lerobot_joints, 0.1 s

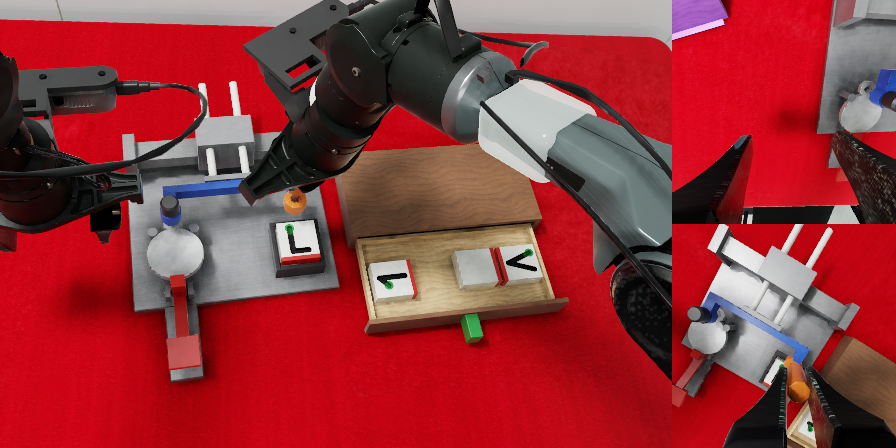R joints 32 112 -85 1 53 -6, 369 -76 118, 23 16 -96, 58 -81 0, 17. L joints -25 103 -70 -4 59 -27, 321 145 102, 7 0 -100, 7 -100 0, 74. Camera 4 4 690, 46 -17 -87, -11 -99 13
{"right_j1.pos": 32.3, "right_j2.pos": 111.5, "right_j3.pos": -84.8, "right_j4.pos": 0.9, "right_j5.pos": 52.7, "right_j6.pos": -6.5, "right_grip.pos": 17, "left_j1.pos": -24.9, "left_j2.pos": 102.5, "left_j3.pos": -70.4, "left_j4.pos": -4.0, "left_j5.pos": 58.5, "left_j6.pos": -26.9, "left_grip.pos": 74}

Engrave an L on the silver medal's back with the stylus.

{"right_j1.pos": 30.4, "right_j2.pos": 117.1, "right_j3.pos": -92.5, "right_j4.pos": 1.1, "right_j5.pos": 55.8, "right_j6.pos": -6.9, "right_grip.pos": 4, "left_j1.pos": -24.9, "left_j2.pos": 102.5, "left_j3.pos": -70.4, "left_j4.pos": -4.0, "left_j5.pos": 58.5, "left_j6.pos": -26.9, "left_grip.pos": 74}
